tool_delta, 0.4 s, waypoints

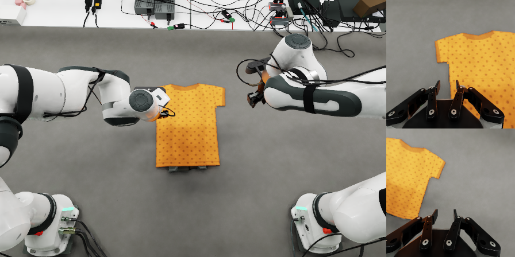R 292 832 465, -2 100 0, 93 2 36, 49. L -149 946 452, -2 95 31, 100 1 2, 49. Camera 1023, 3 92 39, 100 -3 0

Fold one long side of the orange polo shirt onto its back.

R505504503498499500501 L509507530499502497499
